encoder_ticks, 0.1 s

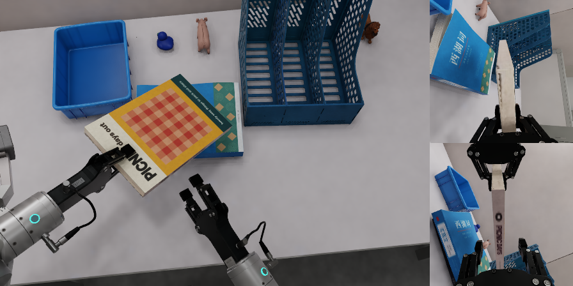R joints 0 15 -56 -103 -60 27 -17, 403 53 166, 89 44 11, 5 -35 94, 53. L joints 5 33 -11 -113 -131 43 37, 468 155 199, 63 -71 -31, 7 -35 93, 17. Camera 207 40 750, 43 -6 -90, -13 -99 0
2043,2214,1409,873,1368,2350,1855,53,2105,2429,1926,766,563,2534,2465,17

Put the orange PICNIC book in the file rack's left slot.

2063,2196,1413,891,1374,2349,1869,53,2105,2429,1926,766,563,2534,2465,0
